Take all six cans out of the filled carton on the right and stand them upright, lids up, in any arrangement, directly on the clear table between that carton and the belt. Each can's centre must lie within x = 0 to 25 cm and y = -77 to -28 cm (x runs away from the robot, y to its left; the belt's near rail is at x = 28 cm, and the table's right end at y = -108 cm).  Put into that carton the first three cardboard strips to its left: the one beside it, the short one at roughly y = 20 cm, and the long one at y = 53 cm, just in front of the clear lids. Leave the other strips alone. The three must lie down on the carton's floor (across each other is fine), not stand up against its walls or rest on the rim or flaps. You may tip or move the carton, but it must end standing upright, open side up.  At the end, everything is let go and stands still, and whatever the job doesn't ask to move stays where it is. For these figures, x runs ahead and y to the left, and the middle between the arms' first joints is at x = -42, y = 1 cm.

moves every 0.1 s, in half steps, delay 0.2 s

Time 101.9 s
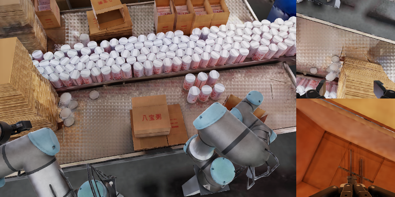C561 R632805369502600493402503518001 L378687316484593534409500458087

R498504498
hold
hold
hold
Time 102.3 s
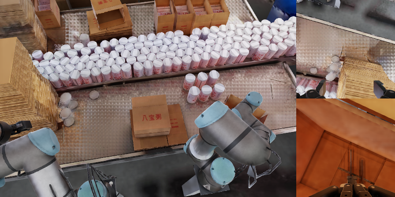C561 R632806369502600493402503518001 L378687316484593534409500458087

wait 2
R500500502500500500515
R500500502500500500515
R500482502500500500515
R499464504500500500515
R499424506500500500508
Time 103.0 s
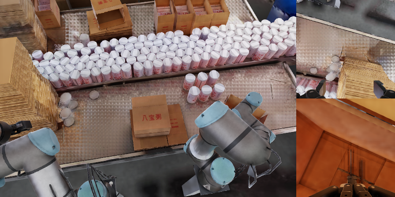C561 R632806369501600493402503518008 L378687316484593534409500458087

R499390508
R498348512
R498316514
R494292513
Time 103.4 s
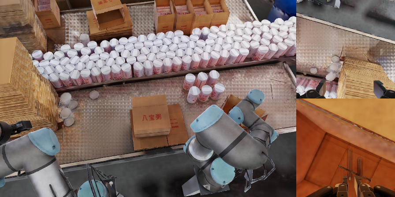C561 R632797369501600493402502518017 L378687316484593534409500458087

R489278514
R450294509502498498500
R411312506504494499500
R360366499506492499500
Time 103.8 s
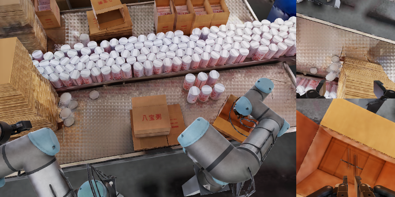C561 R631772371501600493402502518017 L378687316484593534409500458087

R322414495508490499500
R297454490508488501500
R281480487508488501500
R273496484508488501500
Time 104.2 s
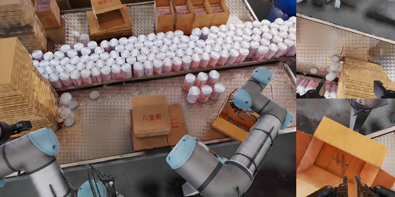C561 R614757372502600496401502514017 L378687316484593534409500458087

R271502483508486501500
R270504481510486502500
R270506481510486502500
R270506481510486502500
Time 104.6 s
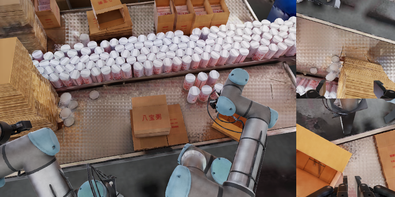C561 R587756370501600499400501509017 L378687316484593534409500458087

R270506481510488502500
R269506483510488502500
R267506483510488502500
R267504485510488502500
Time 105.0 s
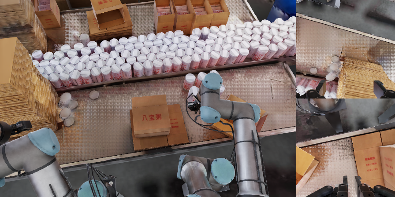C561 R559757369501600503400501503017 L378687316484593534409500458087

R267504483510486500500
R267504483510486500500
R267506483510486500500
R267506483510486502500
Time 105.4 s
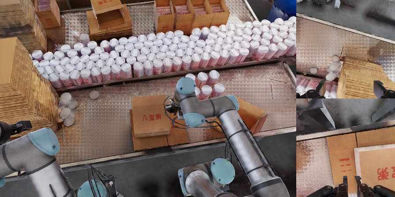C561 R531758367500600507400500498016 L378687316484593534409500458087

R267506485510488502500
R265506484510488502500
R265508484510488502500
R265514484510488502500
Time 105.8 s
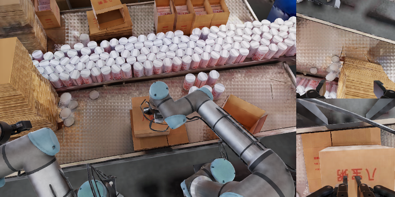C561 R504759366499599511400500493016 L378687316484593534409500458087

R267522485510488502500
R269534483508490501500
R271544483508490501500
R275556484506492501500
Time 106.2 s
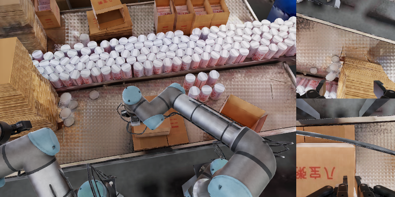C561 R476761364498599515401500488016 L378687316484593534409500458087

R277568484506494501500
R281576485504494501500
R283582486
R283586486
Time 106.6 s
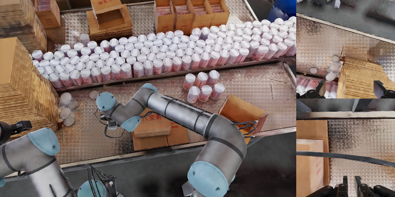C561 R449767362497599517401500484016 L378687316484593534409500458087

R283588486504496501500
R285590486
R285590486
R287590484504496501500
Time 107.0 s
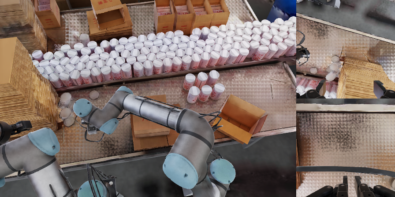C561 R423778361497598518401500483016 L378687316484593534409500458087

R287590484
R295586486
R306582485502496500500
R329572488
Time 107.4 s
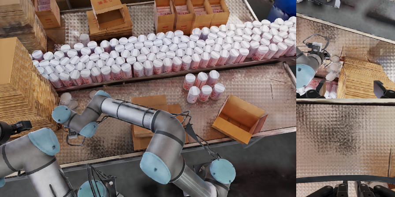C561 R397788360496598519402500481016 L378687316484593534409500458087

R352564488
R386550490502498498500
R414540493
R444526494
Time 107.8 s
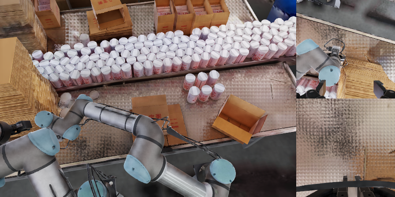C561 R376797358496598519402500480016 L378687316484593534409500458087

R468516496
R482508499
R492504499
R496502499
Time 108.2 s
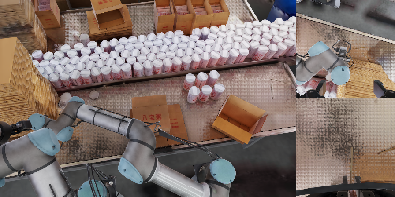C561 R370800358496598520402500480016 L378687316484593534409500458087

hold
hold
hold
hold
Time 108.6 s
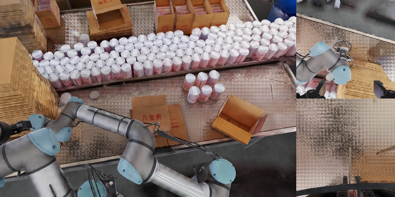C561 R370800358496598520402501480016 L378687316484593534409500458087

hold
R500512502500500500494
R499524504500500502494
R497546506500500502494
R497564506
R499566506
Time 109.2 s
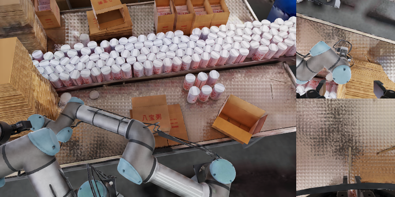C561 R369801358496598520402500480013 L378687316484593534409500458087

R499564504
R501550504
R502538502
R502526502
